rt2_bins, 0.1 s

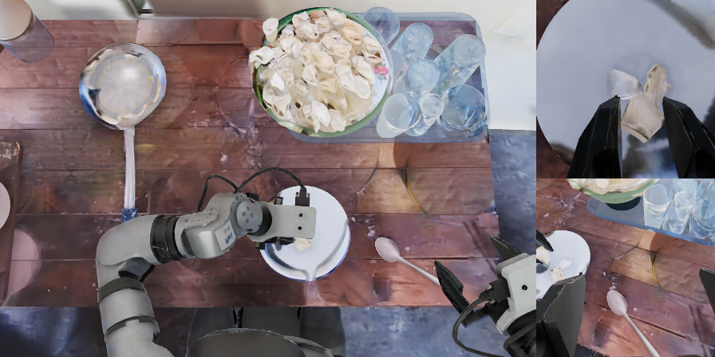R 165 -277 244, 74 33 -58, 38 -92 -3, 80. L 215 -50 68, -5 -56 -83, -100 8 1, 29. Camera 150 -7 865, 19 0 -98, 0 -100 0

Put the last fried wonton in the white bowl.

0 128 128 128 128 128 128 0 127 129 122 130 128 127 170
